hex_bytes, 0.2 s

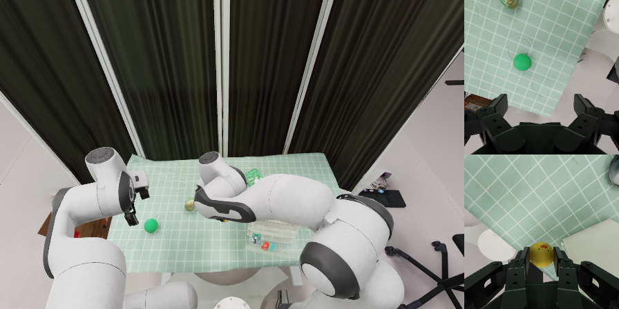R -8 930 468, 16 98 -13, 62 0 78, 30. L -338 815 417, -3 100 2, 39 3 -92, 85. Camera 1133, 2 76 65, 100 -2 0

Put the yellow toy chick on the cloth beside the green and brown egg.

8E280C8668007F3806FF6800800800800800800002
